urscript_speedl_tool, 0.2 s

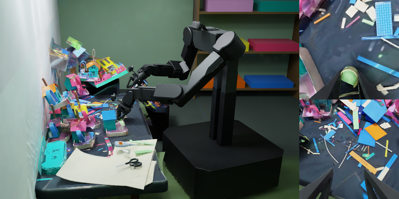R -129 678 2081, -69 65 -32, -42 0 91, 53. L -178 792 1848, -45 89 -4, 26 17 95, 27. Camera 810, 0 34 94, 100 0 0

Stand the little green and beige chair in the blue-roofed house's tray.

speedl(in_tool([0.000, 0.000, 0.000, 0.00, 0.00, 0.00]), a=5) # right
rq_move(117) # right
speedl(in_tool([0.002, 0.002, 0.000, -0.02, -0.02, -0.01]), a=5) # left
rq_move(255) # left
